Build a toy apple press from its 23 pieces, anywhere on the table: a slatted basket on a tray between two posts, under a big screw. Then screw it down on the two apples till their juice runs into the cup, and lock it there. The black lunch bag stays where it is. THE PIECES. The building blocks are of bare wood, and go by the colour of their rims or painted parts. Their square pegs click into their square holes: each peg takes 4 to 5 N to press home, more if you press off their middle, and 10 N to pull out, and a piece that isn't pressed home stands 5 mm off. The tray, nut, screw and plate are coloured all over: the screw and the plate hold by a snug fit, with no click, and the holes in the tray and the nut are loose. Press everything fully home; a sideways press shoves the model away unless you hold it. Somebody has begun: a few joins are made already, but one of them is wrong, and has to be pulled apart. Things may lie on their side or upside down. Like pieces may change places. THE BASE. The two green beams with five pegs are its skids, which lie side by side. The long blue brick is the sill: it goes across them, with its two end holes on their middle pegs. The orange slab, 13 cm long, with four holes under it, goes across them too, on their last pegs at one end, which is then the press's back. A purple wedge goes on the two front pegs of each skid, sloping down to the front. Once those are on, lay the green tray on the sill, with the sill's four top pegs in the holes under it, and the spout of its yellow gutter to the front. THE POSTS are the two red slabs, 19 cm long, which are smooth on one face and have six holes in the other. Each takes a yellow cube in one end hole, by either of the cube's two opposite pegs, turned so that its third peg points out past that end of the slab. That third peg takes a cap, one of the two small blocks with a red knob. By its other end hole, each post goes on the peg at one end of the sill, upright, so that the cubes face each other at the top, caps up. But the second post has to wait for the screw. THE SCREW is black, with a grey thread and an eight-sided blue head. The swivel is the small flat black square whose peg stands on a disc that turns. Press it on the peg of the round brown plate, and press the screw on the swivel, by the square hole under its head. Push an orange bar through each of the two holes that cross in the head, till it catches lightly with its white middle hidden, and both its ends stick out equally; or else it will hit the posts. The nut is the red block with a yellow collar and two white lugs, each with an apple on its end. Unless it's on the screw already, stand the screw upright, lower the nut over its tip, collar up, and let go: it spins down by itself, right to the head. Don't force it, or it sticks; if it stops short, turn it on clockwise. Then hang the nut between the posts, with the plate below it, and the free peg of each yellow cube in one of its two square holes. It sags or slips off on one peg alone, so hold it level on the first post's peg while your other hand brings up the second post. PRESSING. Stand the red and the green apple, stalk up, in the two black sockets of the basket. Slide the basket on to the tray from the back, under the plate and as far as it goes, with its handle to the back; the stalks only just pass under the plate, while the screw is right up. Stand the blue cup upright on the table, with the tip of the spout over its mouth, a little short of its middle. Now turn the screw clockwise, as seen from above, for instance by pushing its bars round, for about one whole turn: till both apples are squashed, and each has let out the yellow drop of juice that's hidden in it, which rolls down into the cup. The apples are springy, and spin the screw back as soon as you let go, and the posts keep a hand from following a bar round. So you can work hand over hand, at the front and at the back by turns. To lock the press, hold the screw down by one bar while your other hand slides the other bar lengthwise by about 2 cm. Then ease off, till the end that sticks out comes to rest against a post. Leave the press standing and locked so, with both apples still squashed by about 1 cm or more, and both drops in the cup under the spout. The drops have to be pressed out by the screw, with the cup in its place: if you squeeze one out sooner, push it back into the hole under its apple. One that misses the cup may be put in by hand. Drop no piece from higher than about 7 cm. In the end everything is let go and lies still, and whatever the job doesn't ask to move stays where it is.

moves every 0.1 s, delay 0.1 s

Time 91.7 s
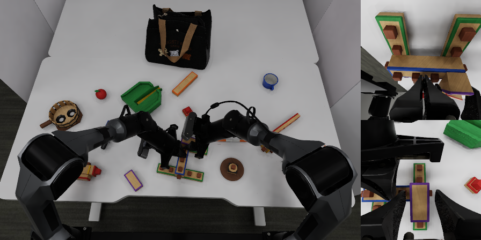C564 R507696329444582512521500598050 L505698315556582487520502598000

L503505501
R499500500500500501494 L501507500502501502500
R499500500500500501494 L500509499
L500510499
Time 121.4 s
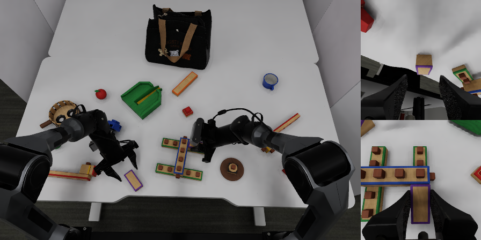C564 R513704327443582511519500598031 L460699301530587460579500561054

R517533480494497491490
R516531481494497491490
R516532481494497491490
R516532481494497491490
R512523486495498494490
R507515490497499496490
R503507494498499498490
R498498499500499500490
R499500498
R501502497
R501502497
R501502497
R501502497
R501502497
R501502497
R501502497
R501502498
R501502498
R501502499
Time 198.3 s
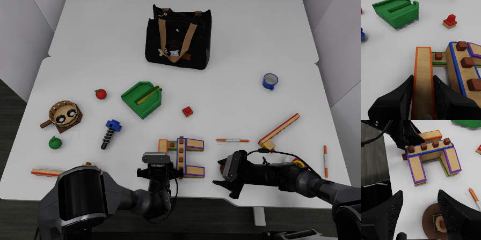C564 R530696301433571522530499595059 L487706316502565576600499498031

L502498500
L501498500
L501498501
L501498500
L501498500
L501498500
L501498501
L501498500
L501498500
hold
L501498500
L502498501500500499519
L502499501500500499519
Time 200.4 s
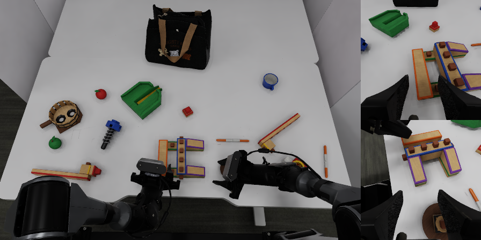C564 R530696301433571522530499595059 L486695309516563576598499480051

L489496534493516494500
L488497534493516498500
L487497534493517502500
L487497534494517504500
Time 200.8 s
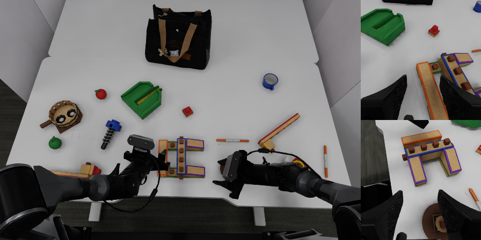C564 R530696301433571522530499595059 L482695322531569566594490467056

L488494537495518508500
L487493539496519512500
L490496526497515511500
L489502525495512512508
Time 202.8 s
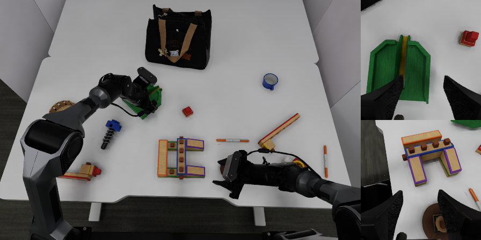C564 R530696301433571522530499595059 L473697367526592527572500431069

L491500506498503503500
L492499503499502502500
L492499501
L492499500
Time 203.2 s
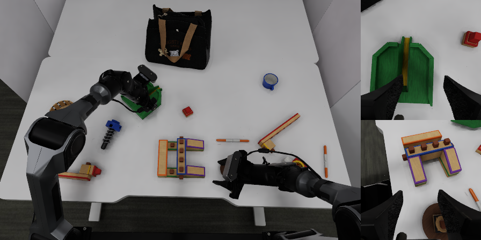C564 R530696301433571522530499595059 L473698368526593526571499430069

L492499500
L493499500
L493499500
L493499500
L493499500
L492499500
L493499500
L495499500
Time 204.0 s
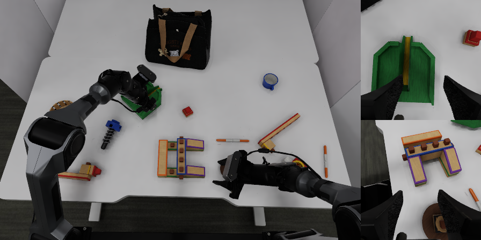C564 R530696301433571522530499595059 L472698369526593525571499430069

L497499499
L497499499
L498499500
L498498500
L498498500
L498498500
L498498500
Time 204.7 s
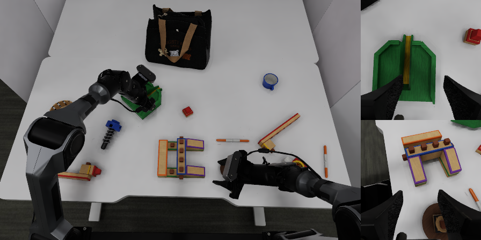C564 R530696301433571522530499595059 L471698368525593525571500429069

L498498500
L499498500
hold
L499498500
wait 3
L501505502
L503511504
L504515505
L503513506
L503511507501500500500
L504509507
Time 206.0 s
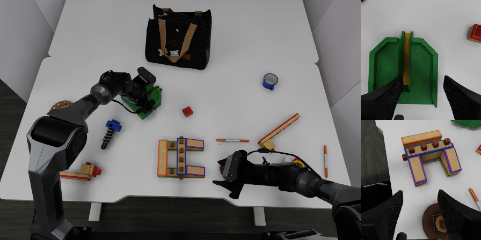C564 R530696301433571522530499595059 L471701369525594524570499429069

L504510507
L505511507
L505511506
L505510506
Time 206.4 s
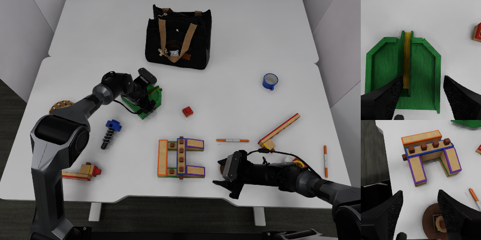C564 R530696301433571522530499595059 L471704370524594524571500429069

L505507505
L505504505
L505503504502501500496
L505502504
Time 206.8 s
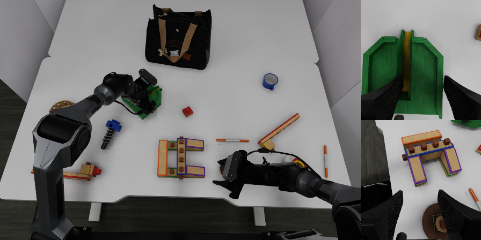C564 R530696301433571522530499595059 L471706370524594524571500429068

L505502503
L505502503
L505502503
L505503503
L505503503501500499460
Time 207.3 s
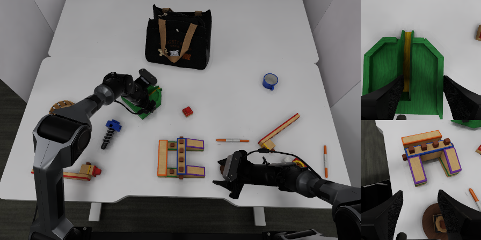C564 R530696301433571522530499595059 L471705370524594524570500429065

L505502503501500499460
L505502503501500499460
L505503503501500499460
L505503503501500499460
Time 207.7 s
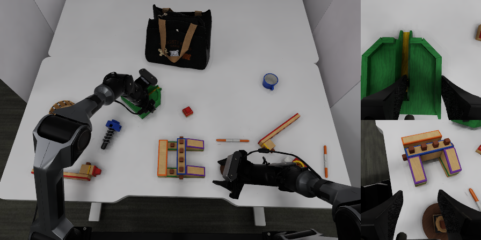C564 R530696301433571522530499595059 L471705370524594524570500429055

L505502503
L505502503
L505502503
L505502503
L505502503
L504502502
L504502502
L503502501
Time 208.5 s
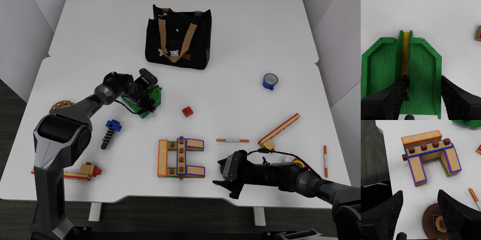C564 R530696301433571522530499595059 L472705371524594524570500429055

L503502501
L503502501
L503502501
L503502501
L503502501
L503502501
L503502501
L503502501
L502502501
L502502500
L501502499
L501502499
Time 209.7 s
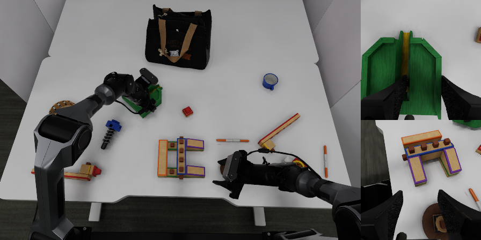C564 R530696301433571522530499595059 L472705371525594525570501429055

L501487499
L500472498
L500474498
L498477499
L497479500
L496480501
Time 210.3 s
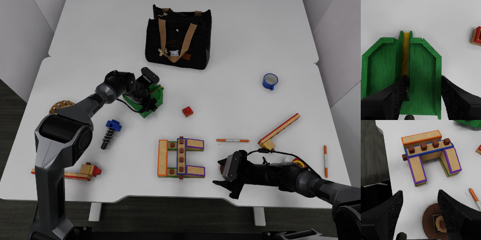C564 R530696301433571522530499595059 L473704371525594523570499428055

L496481501
L496481501
L496481501
L496481501
L496481501
L496484501
L497490501
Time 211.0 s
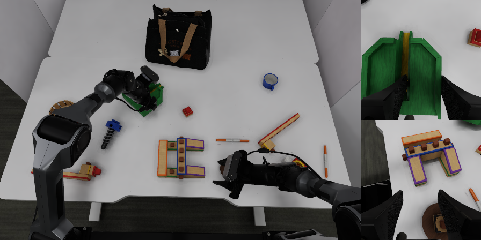C564 R530696301433571522530499595059 L473701370525594524570499428055

L497496501
L497499501
L497499501
L498499501
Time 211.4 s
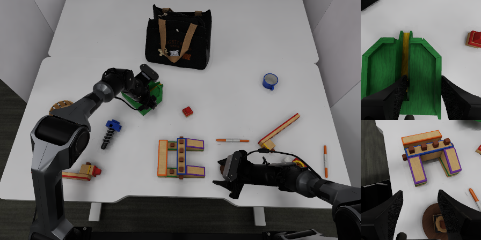C564 R530696301433571522530499595059 L473699371525594524570500428055

L498499501
L497499501
L497499501
L498500501
L497500501
L497500501
L497500501
L497500500
L497500501
L498500501
R505498502503503499500 L504496487501505501490
R509495504507507497500 L510492474501510501490
R509495504508507497500 L511493473501511501490
R512495506510508495500 L516493470501512500490
R514493507511508494500 L518493467501513499490
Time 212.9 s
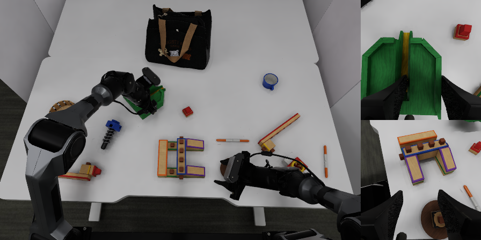C564 R532695301436571529536494593059 L475697364526594522563501423055

R516492508512509494500 L519492462501514499490
R513494506509507495500 L515494471501511499490
R514494506509507495500 L515494471501510499490
R516492507509508494500 L516493468502511499490
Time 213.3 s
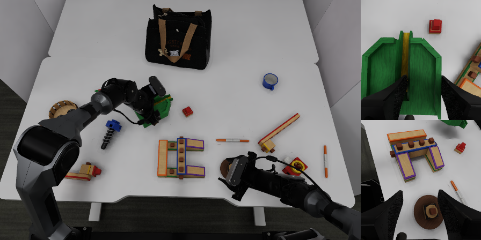C564 R536693303442571541542482589059 L479693353529594519552501414055

R519491508511510493500 L519492462501514499490
R515493506508508495500 L516495472501511499490
R517493506507508495500 L515495471501511499490
R519491507507510495500 L515495467500511499490
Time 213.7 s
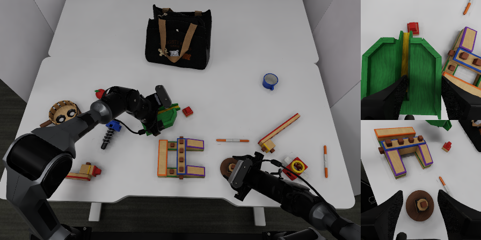C564 R541690304450569553548471583059 L484690343532593516540503408055

R522489507508511493500 L518493461500513499490
R517492505506509494500 L515495470500510499490
R520491506504510495500 L515498468500511500490
R523489507504513496500 L515500464499513500490
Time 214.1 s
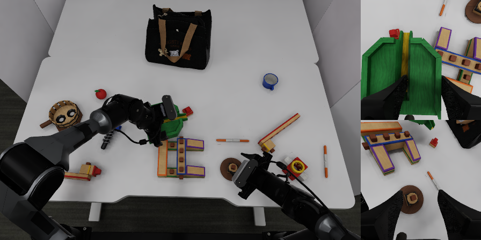C564 R546687306460567562554462575059 L489687333534593514528504404055

R526487508503515496500 L517500458499515500490
R527485509501517497500 L518505456498517501490
R527483510500517498500 L518510456497517501490
R525483510499517499500 L516514459496516502490
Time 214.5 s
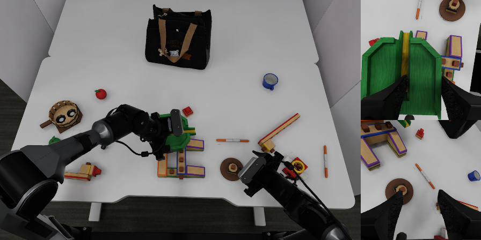C564 R554684308473568568563458566059 L494686321535593508511505401055

R526483509496518501500 L510511472497510501490
R528482509493520503500 L504507485498505501490
R529482508491520505500 L500506492
R527483507490520507500 L500505495
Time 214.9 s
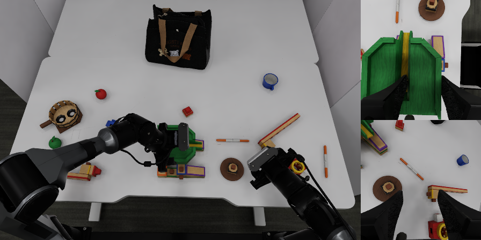C564 R563679311487571569576463553059 L497688313535594503500503400055

R524484506490519510500 L500505495
R523485506490518511500 L500505495
R515490503493511508500 L499505495
R512491503494509508500 L499505495
